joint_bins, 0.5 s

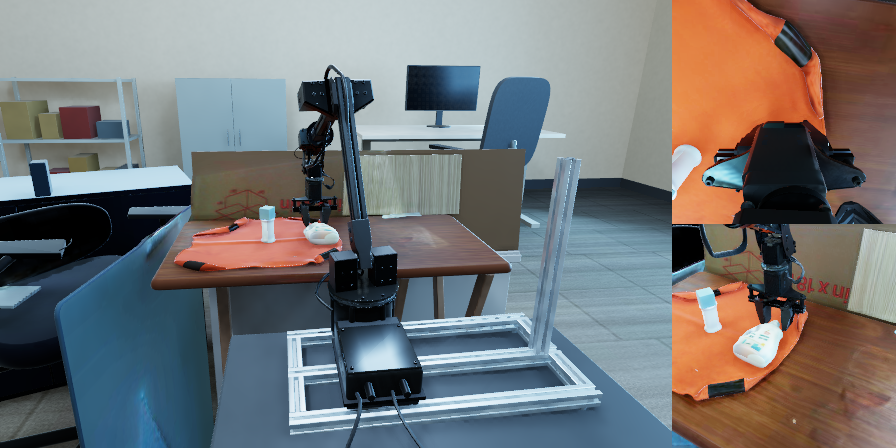R joints 9 25 3 4 64 -2, 364 41 25, -1 0 -100, 13 -99 0, 30. Camera -575 108 316, 95 -11 -30, -12 -99 1

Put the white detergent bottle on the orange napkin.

127 113 89 125 186 129 254
